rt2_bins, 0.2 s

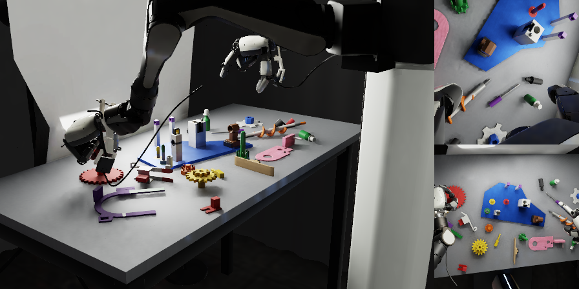R 446 -150 200, 22 31 -92, 85 39 34, 98, tips -6 -134 79, -5 -8 88, -23 -74 14, -41 -74 7, -58 -73 -5. L 525 327 57, 37 -52 -77, 81 58 0, 19, tips 14 -93 76, 13 -48 77, 18 -72 14, 35 -73 4, 53 -71 -3. Camera -527 1046 492, 64 -71 -31, -74 -67 0

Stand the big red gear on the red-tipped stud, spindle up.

0 128 128 128 128 128 128 0 128 128 128 128 128 128 128 128 128 128 128 128 128 128 128 127 126 144 127 129 128 255 128 128 128 128 128 128 128 128 128 128 128 128 128 128 128
